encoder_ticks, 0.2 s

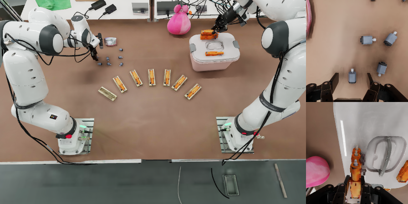R joints 18 20 -21 -104 41 114 66, 626 -412 222, -2 49 -87, -100 -3 0, 24. L joints -18 30 10 -119 -9 148 75, 578 451 22, 0 0 -100, -98 -21 0, 62. Camera -233 21 1052, 38 -1 -93, -2 -100 0
2256,2273,1808,865,2509,3350,2802,24,1844,2386,2159,697,1945,3736,2904,62

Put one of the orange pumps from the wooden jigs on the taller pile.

2256,2273,1808,865,2510,3350,2802,0,1845,2392,2159,700,1942,3738,2901,38
